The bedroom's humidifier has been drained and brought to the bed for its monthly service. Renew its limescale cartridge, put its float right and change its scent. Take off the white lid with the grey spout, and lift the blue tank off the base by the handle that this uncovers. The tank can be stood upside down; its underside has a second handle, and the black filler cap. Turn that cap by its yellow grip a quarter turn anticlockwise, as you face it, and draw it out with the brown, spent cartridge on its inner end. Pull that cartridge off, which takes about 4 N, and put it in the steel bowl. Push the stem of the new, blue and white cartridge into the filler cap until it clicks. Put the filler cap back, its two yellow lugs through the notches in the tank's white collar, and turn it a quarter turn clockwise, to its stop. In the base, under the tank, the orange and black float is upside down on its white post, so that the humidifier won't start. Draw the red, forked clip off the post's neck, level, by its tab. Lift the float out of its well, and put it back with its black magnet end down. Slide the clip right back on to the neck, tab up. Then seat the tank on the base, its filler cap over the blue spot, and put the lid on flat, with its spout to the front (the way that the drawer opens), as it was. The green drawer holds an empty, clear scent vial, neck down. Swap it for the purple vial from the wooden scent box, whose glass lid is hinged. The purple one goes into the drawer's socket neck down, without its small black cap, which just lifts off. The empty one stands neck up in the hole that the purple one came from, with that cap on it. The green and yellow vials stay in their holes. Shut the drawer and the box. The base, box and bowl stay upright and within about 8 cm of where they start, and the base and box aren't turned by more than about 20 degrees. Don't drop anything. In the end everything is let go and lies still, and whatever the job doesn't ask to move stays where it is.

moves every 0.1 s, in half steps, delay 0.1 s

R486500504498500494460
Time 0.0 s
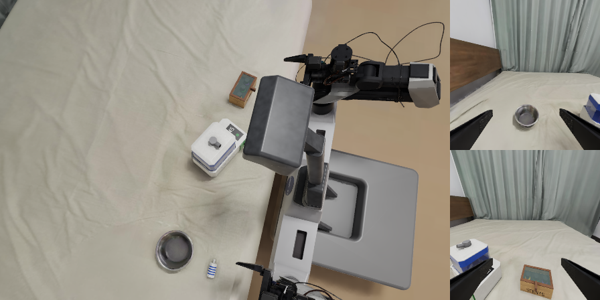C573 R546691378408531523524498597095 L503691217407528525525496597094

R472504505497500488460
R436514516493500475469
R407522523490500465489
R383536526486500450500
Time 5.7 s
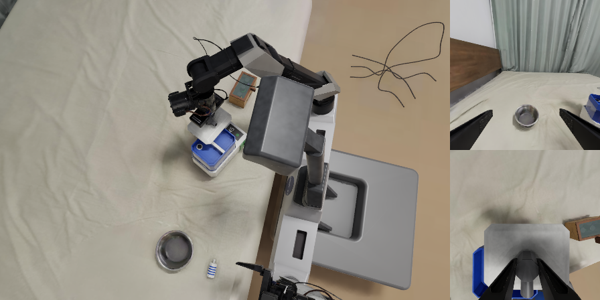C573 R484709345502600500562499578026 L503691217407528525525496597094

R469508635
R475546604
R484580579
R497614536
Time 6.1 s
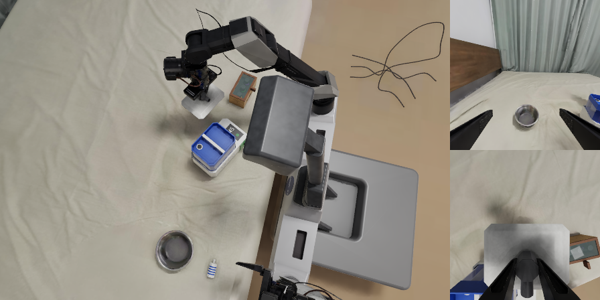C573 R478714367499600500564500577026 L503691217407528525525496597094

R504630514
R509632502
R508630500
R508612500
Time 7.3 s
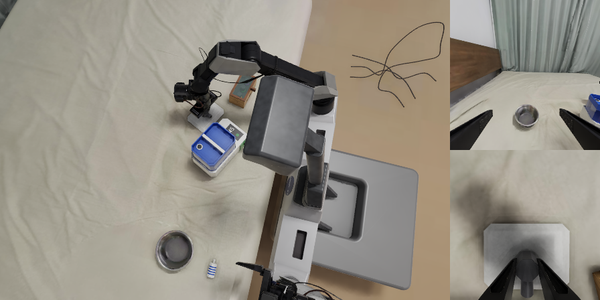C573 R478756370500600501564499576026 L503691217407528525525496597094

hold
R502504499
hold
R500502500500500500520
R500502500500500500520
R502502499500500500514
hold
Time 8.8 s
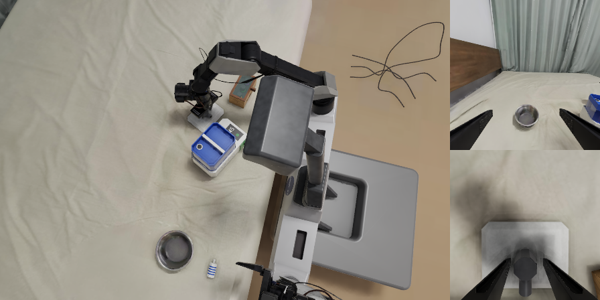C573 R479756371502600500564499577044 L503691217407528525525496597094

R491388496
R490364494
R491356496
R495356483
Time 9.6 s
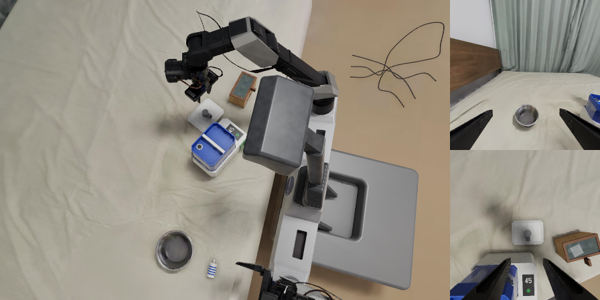C573 R480711363500600501566499575044 L503691217407528525525496597094

R530494359500494500491
R531508357498494501494
R528512362499494502500
R526524391500494500500
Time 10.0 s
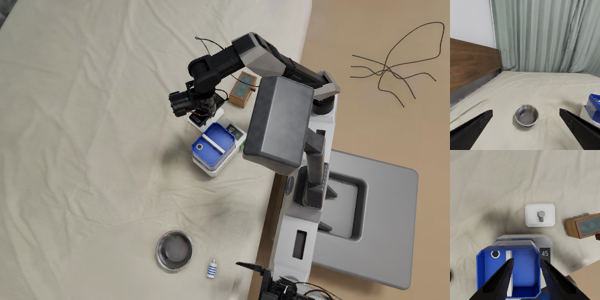C573 R485708338499600501566500575036 L503691217407528525525496597094

R522538415499494498500
R511536458
R506530484
R501516498
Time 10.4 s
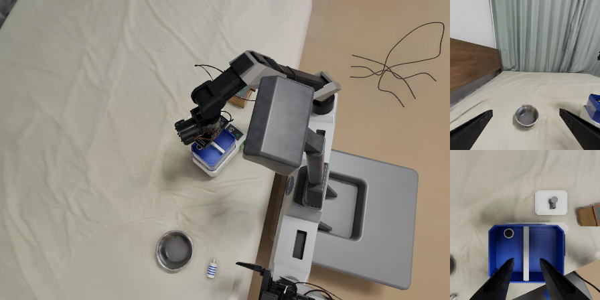C573 R488714325500600501564500576036 L503691217407528525525496597094

R500504500
hold
hold
R499508498496500501500
R499516496
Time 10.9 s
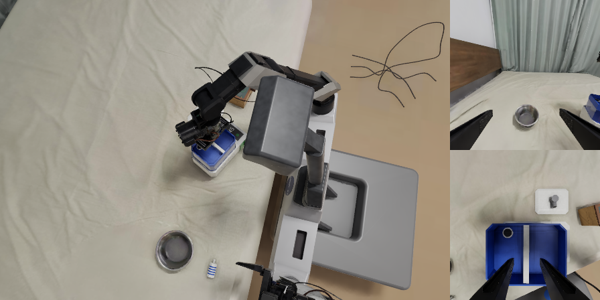C573 R488716325500600500564500577036 L503691217407528525525496597094

R502530499
R502540499
R502540501
R502534501
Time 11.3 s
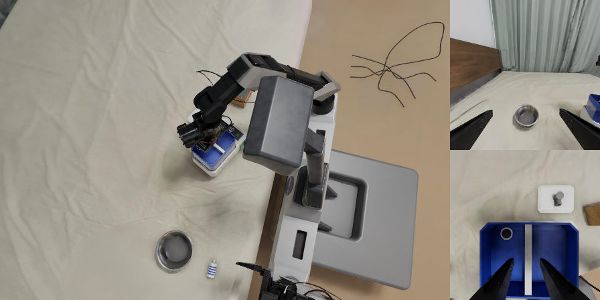C573 R488721324499600499564501577036 L503691217407528525525496597094

R501526502
R502520501
R500510500499502498481
R500504500500502500481
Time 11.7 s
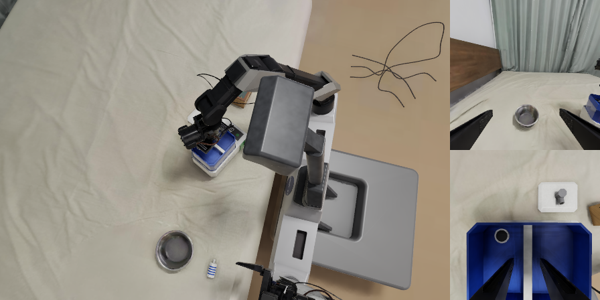C573 R488725325499600499564501576036 L503691217407528525525496597094

R500504500502500499489
hold
hold
hold
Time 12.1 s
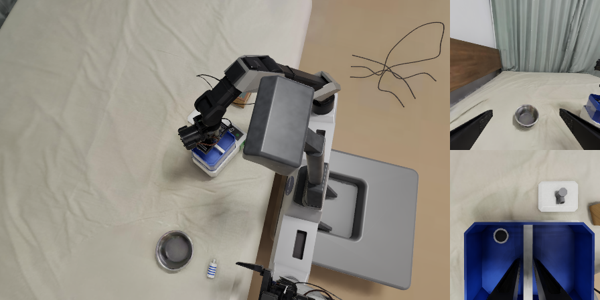C573 R488726324499600499564501576017 L503691217407528525525496597094

hold
R500500500500500500483
R500500500500500500483
R500500500500500500491
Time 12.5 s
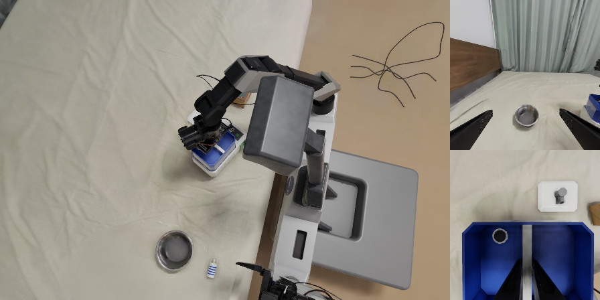C573 R489726325500600500564500576010 L503691217407528525525496597094

R499500498500500500491
R499500498500500500491
hold
hold
R500482500 L483502505498500494460
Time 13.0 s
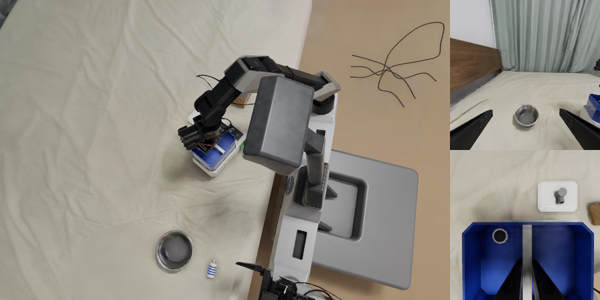C573 R489726325500600500565500576010 L503691217407528525525496597094

R499464498499502502491 L465504510496500486460
R497448497 L427518520492500469460
R496436495 L394530529490500455473
R495418495493498506491 L369544538490502441485
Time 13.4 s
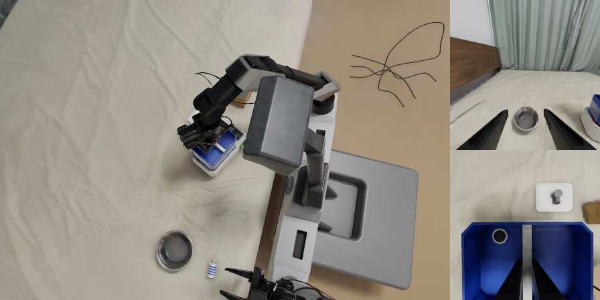C573 R489721325501600500565499576010 L496690219409535524524496597045

R496406493491496507491 L350548551493506429495
R486422494475492515491 L362548573508518425500
R479448491459490524491 L380548591524526421500
R480466501452492528491 L412542597538530425500
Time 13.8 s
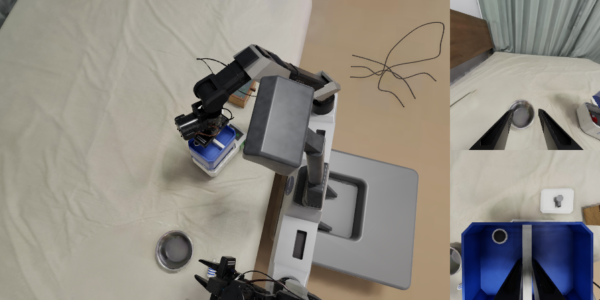C573 R488708322496599488561512578010 L478693228426559531529487595035

R479468514450492530491 L445534594547530435500
R478468510449492533491 L472528578544526449500
R476470511447492533491 L489522572544526455500
R478472510447490533491 L485512575545526459500
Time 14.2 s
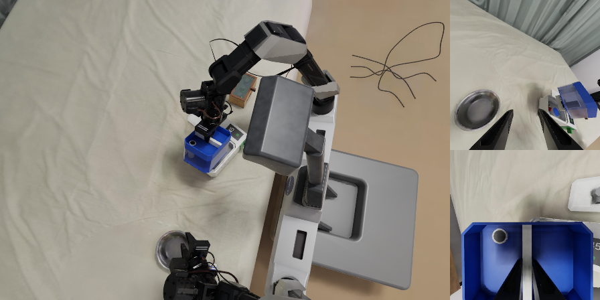C573 R485706322483589458551544574010 L470696245458567561535450579035

R476476511449490533491 L486514576545526459500
R477478508448490531491 L488514578545528459500
R477480508448490531491 L489514580545528459500
R477482508450490528491 L486514578545528459500
